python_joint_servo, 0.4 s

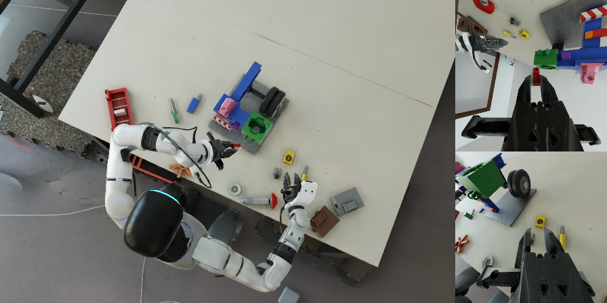R joints 0 -57 -3 7 62 22 30, 322 -263 85, 83 41 -38, 32 -90 -29, 26. L joints -95 40 -63 -13 40 -32 -57, 298 -66 221, 53 -54 -65, 60 78 -16, 16. Camera 27 -169 1398, 21 9 -97, 41 -91 0
right.servo_j([0.006, -1.000, -0.049, 0.120, 1.085, 0.384, 0.520])
right.gripper.move(0.026)
left.servo_j([-1.662, 0.704, -1.102, -0.219, 0.701, -0.551, -0.991])
left.gripper.move(0.016)

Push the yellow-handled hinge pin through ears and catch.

right.servo_j([0.021, -1.060, 0.033, 0.105, 0.929, 0.468, 0.238])
left.servo_j([-1.774, 0.503, -1.347, -0.253, 1.085, -0.739, -1.073])
left.gripper.move(0.000)
